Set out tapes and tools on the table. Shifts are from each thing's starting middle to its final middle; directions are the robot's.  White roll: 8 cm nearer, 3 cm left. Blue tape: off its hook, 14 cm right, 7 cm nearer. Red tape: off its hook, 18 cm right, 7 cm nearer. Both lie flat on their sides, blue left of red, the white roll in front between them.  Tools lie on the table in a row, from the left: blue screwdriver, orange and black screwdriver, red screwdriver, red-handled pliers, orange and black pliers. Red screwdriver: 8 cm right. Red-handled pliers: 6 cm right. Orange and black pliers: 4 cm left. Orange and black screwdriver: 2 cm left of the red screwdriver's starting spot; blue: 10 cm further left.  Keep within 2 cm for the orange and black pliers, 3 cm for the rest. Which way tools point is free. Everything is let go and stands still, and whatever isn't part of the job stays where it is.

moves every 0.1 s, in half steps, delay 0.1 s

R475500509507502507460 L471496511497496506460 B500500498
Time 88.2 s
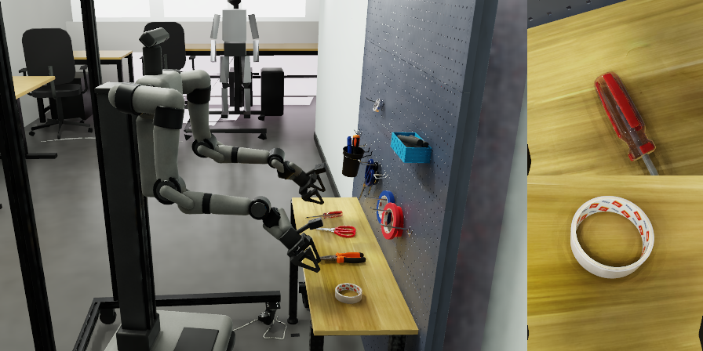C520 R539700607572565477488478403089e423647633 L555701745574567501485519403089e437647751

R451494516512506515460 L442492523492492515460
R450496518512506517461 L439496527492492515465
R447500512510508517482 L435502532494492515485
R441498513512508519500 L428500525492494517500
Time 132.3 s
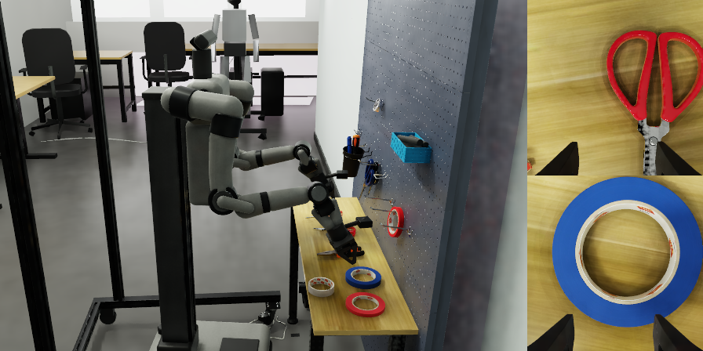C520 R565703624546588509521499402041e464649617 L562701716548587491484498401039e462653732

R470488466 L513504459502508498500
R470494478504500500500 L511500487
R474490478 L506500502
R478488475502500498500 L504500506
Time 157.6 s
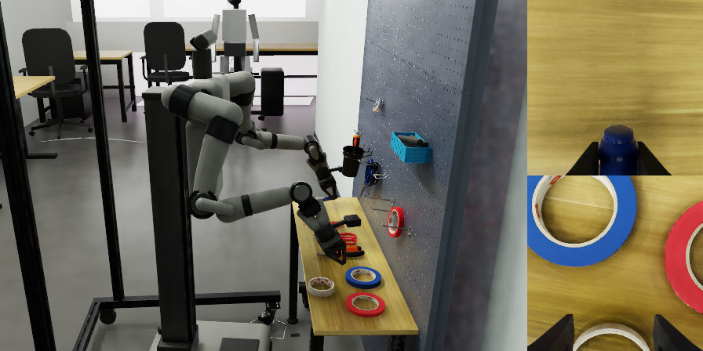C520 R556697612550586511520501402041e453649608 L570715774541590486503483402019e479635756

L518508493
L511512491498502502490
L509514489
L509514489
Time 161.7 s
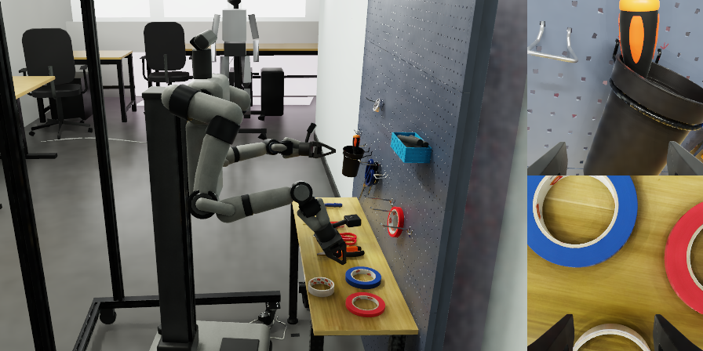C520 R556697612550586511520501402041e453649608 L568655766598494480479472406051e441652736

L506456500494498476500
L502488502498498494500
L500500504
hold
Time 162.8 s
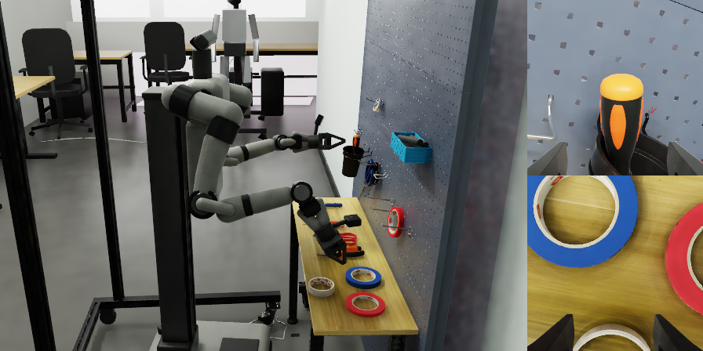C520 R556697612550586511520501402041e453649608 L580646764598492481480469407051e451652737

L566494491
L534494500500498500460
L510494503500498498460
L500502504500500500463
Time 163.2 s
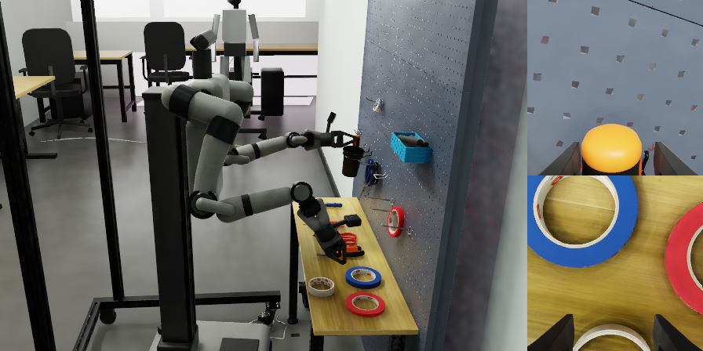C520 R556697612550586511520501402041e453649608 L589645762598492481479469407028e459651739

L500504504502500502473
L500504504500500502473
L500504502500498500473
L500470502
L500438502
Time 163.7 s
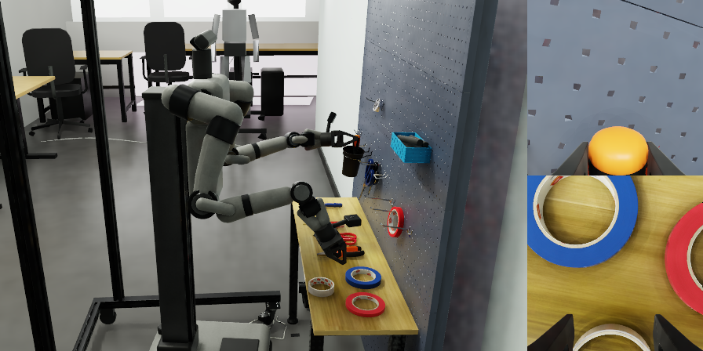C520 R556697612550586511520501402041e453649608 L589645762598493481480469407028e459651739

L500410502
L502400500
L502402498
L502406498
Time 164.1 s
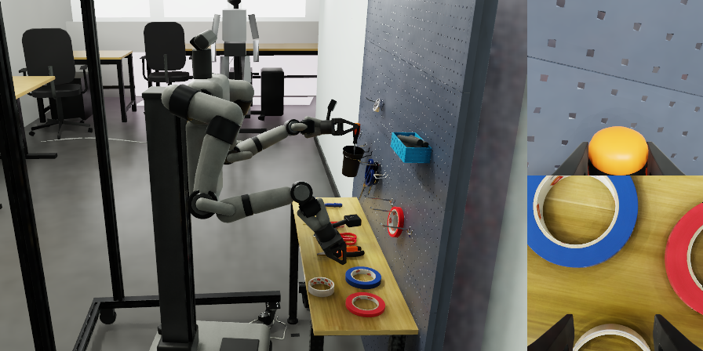C520 R556697612550586511520501402041e453649608 L589629763598493482481468407029e461650741

L502408500
L502406498
L502438498
L500470496
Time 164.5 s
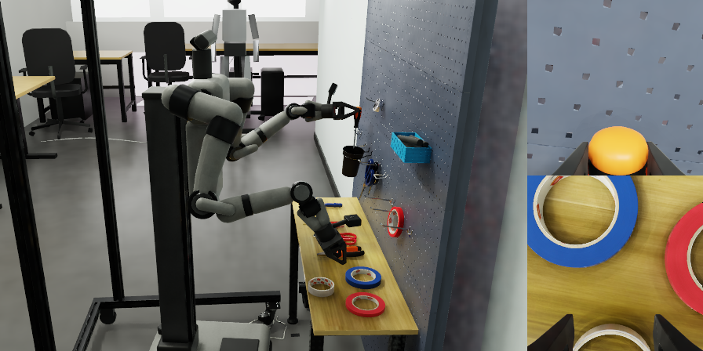C520 R556697612550586511520501402041e453649608 L589613763598492482480469407028e466648743

L498494498
hold
L500494498
L500494498
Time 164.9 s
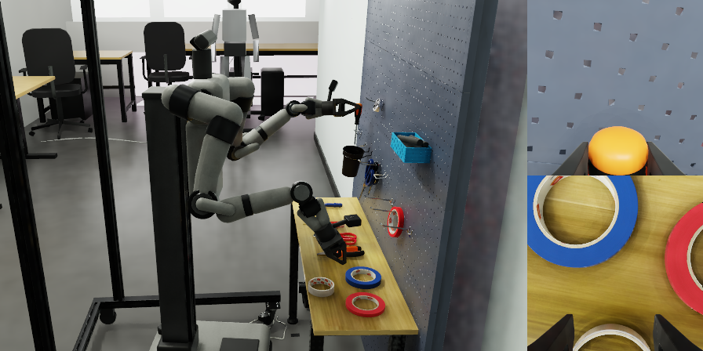C520 R556697612550586511520501402041e453649608 L589613763598492482480469407029e466648743

L500496498
L500496498
L500498500
hold
L476506500509500515490
L452512499516500529490
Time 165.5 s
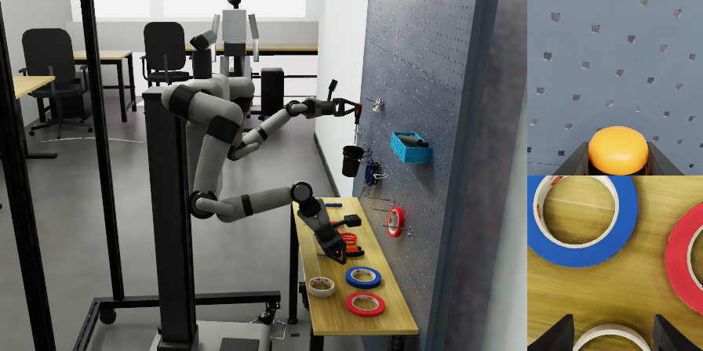C520 R556697612550586511520501402041e453649608 L587614762598497481481469407028e465647745

L446528500518500529490
L452552497514502527490
L460556499510500523490
L464554503509500515490
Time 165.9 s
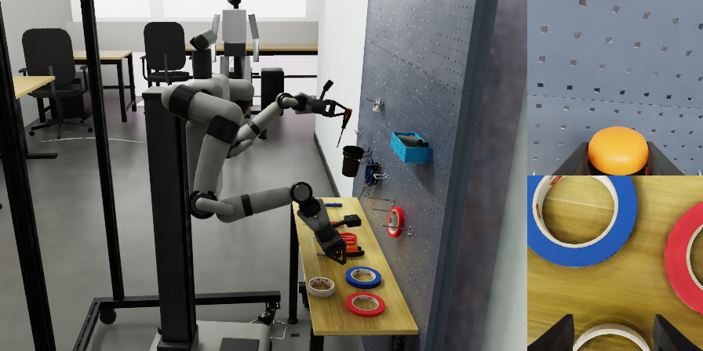C520 R556697612550586511520501402041e453649608 L576622762597519482487477404028e457647748

L468560498507500514490
L464572501507500516490
L476548500505502510490e459496511
L478546496505502510490e459492515
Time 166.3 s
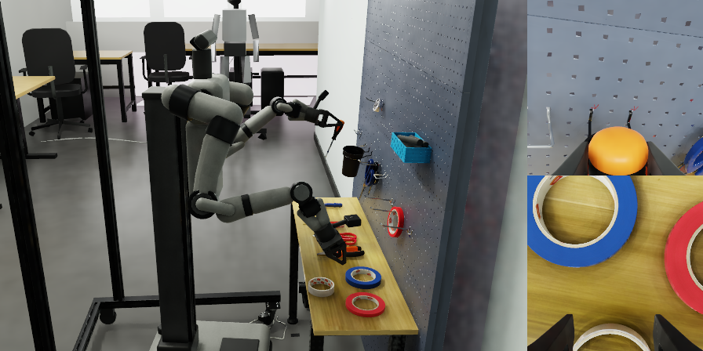C520 R556697612550586511520501402041e453649608 L570633762595527483488479403028e450647748

L474556496507500512490
L468572496509500515490
L478552498507500512490
L483550491507500514490
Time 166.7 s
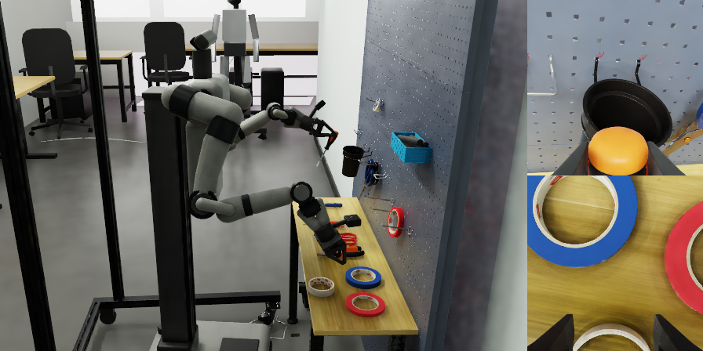C520 R556697612550586511520501402041e453649608 L565644762592536484490483402028e443646750

L483558487509500515490
L477572486509500519490e473486518
L481554493507500516490e479486520
L485552489509502515490
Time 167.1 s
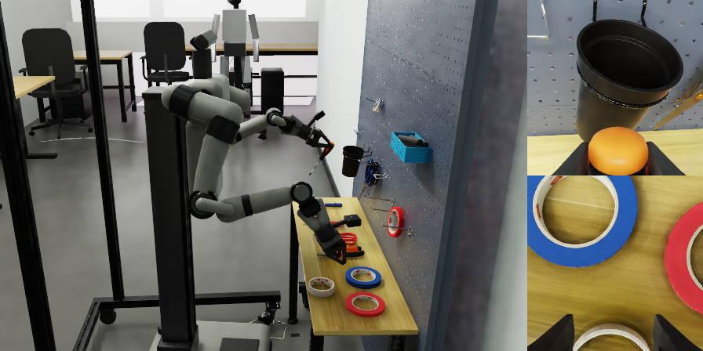C520 R556697612550586511520501402041e453649608 L561656759587548487491489401028e439645752

L487560485511500519490
L483576481512500525490
L489548491507500516490
L491546493509500513490
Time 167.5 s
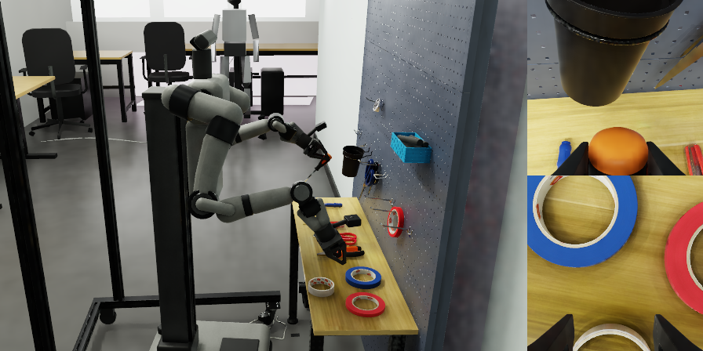C520 R556697612550586511520501402041e453649608 L559666755581558489491493401029e439644755

L487562491513498519490e509492515
L482578479512500525490e515494515
L492542495509500515490
L496540496509500513490
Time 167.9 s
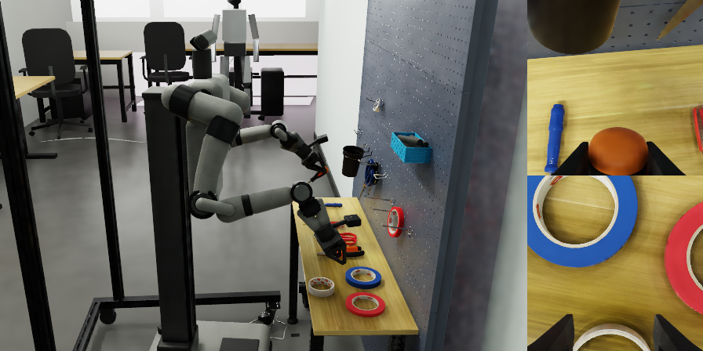C520 R556697612550586511520501402041e453649608 L556678752572569493492498400029e441643756

L493556492513498519490
L487574481512500525490
L496540494509500513490
L506538498509498511490e525516478
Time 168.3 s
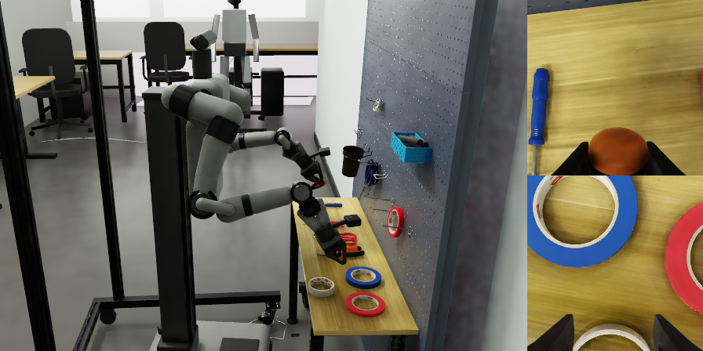C520 R556697612550586511520501402041e453649608 L553689749562578498492504400029e445644756

L506558494511498517490e536522469
L502574476508500524490
L505544486505500514490
L528532498507500510490
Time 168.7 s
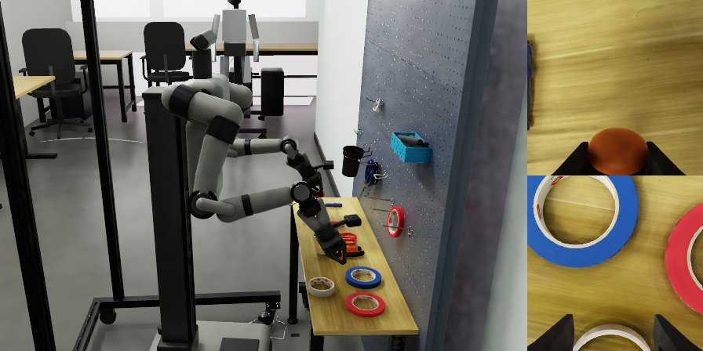C520 R556697612550586511520501402041e453649608 L553701747551586504490510401029e452646752

L542546499509500511490e560512468
L545558491509500513490e571514455
L531534484501498508490
L537520487498500504490
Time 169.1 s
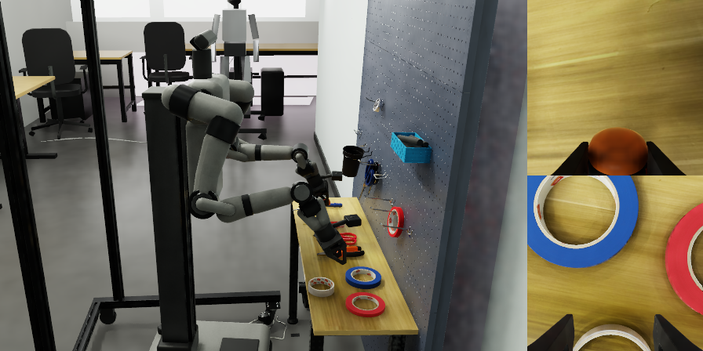C520 R556697612550586511520501402041e453649608 L559710746544589510490515402029e462647748

L546520501
L546522499500502502490
L537518491e540498475
L533514490498502502490e532500474
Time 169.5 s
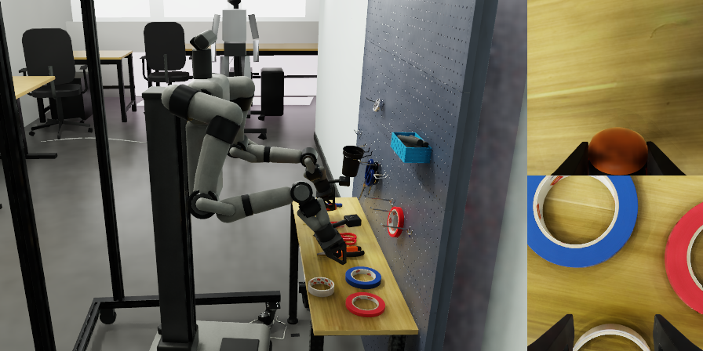C520 R556697612550586511520501402041e453649608 L566714748542590512489518402029e470646745

L523512488
L519508491
L515512491
L511516491
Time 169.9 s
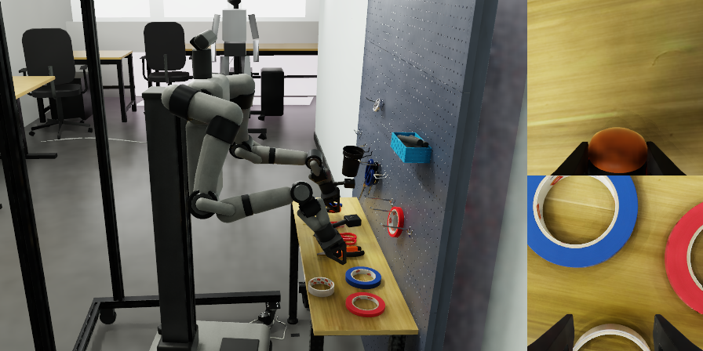C520 R556697612550586511520501402041e453649608 L570717748541590512490517402029e474645743

L511514491
L513512489
L511510489
L507506487498502500520
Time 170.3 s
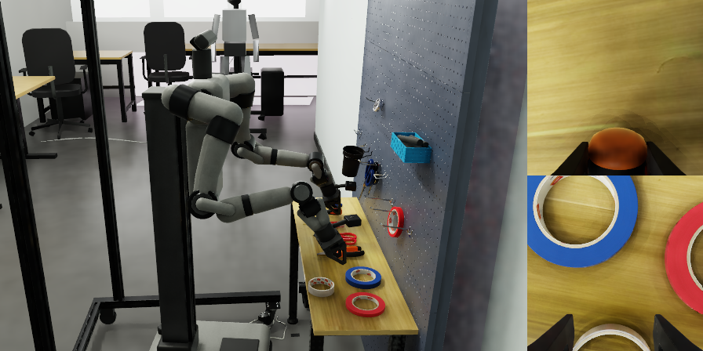C520 R556697612550586511520501402041e453649608 L571719748541590512490517402029e476645742

L505502488498502500520
L505502488498502498518
L502502494
L500504494
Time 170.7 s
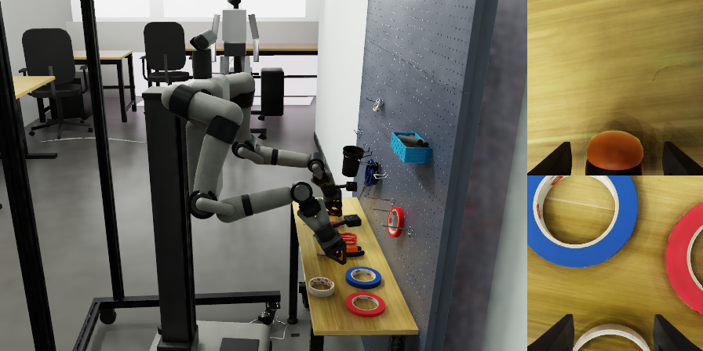C520 R556697612550586511520501402041e453649608 L572719748542590511490517402047e477645741

L500504494
L500502496
L500502496
hold
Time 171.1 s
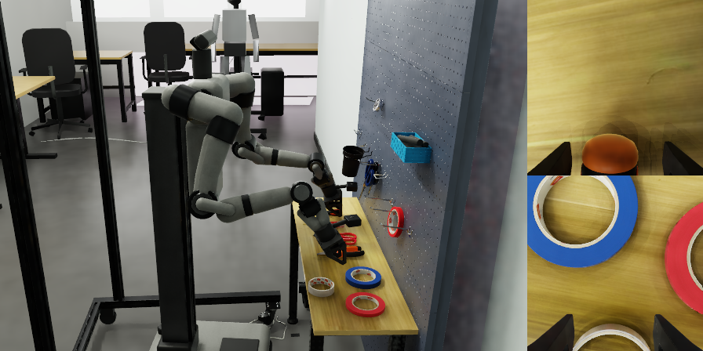C520 R556697612550586511520501402041e453649608 L572719747542590511489517402047e474646742

hold
L472490506500500498500
L445480510500500494500
L423480519499498492500
L442496524
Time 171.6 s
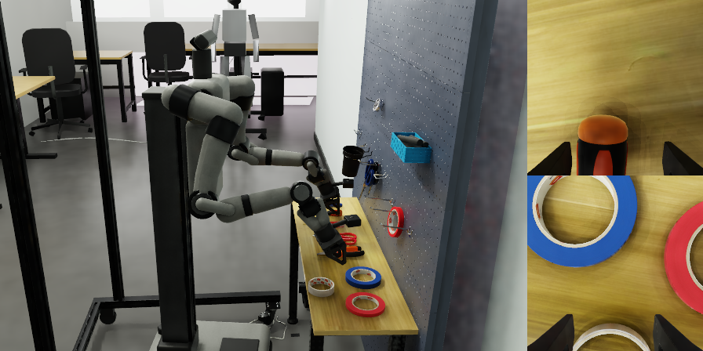C520 R556697612550586511520501402041e453649608 L564715747547588508490515402047e465647745

L444472524494502500500
L444430528486508497500
L445404544482512495500
L442410534476516500500
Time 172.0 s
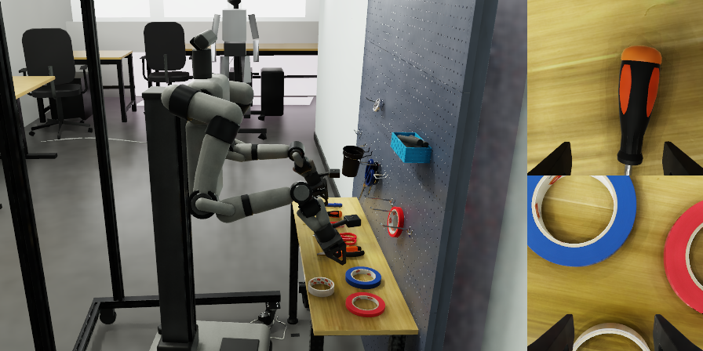C520 R556697612550586511520501402041e453649608 L556703752550587498486505401047e454646751

L461454515486510503500
L484490505
L493506492
hold
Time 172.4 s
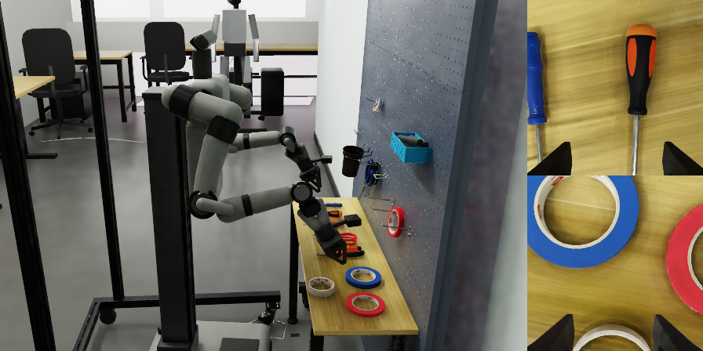C520 R556697612550586511520501402041e453649608 L551697754549587490481499402047e448643756

hold
hold
hold
hold
hold
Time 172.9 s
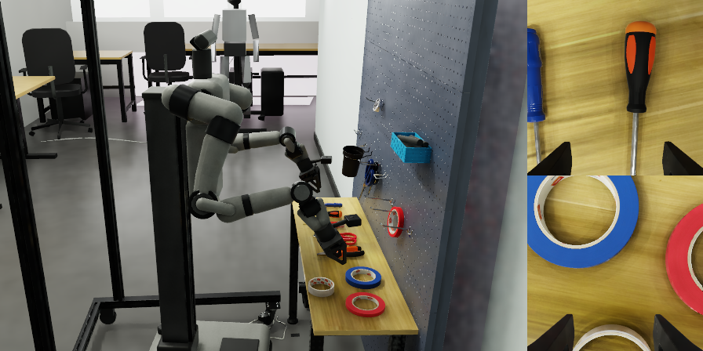C520 R556697612550586511520501402041e453649608 L550697754548587490481499402047e448643756

hold
hold
hold
hold
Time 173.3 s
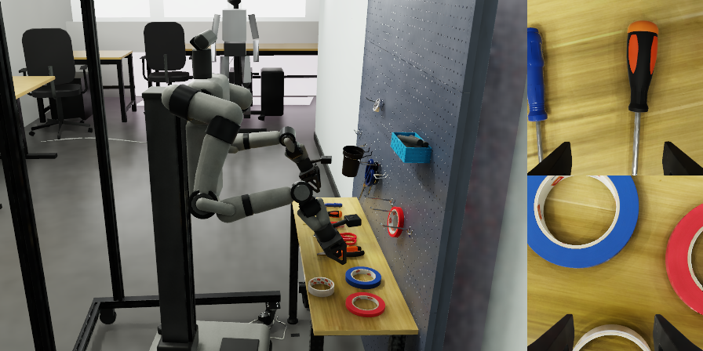C520 R556697612550586511520501402041e453649608 L550697755549587490482499402047e448643756

hold
hold
hold
hold
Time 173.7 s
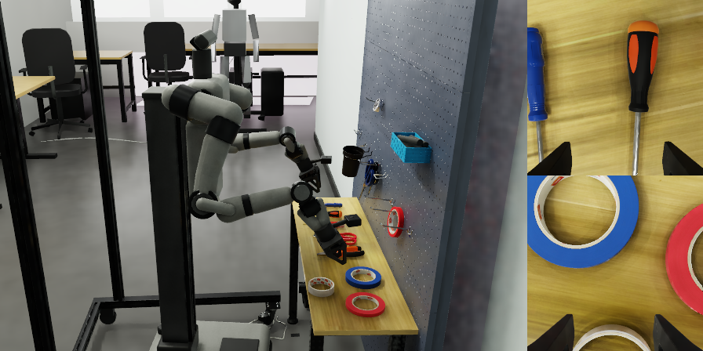C520 R556697612550586511520501402041e453649608 L550697755549587490482499402047e448643756

hold
hold
hold
hold
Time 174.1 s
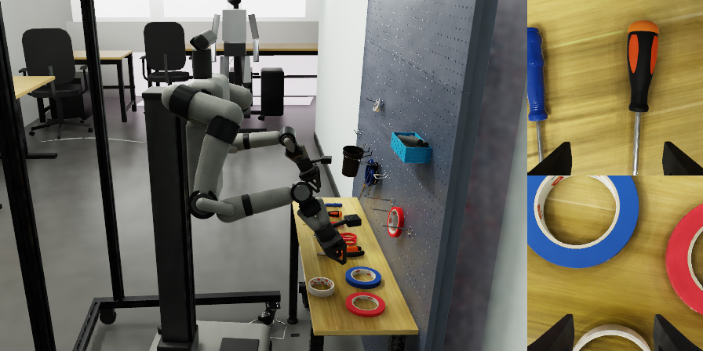C520 R556697612550586511520501402041e453649608 L550697755548587490482499402047e448643756

done
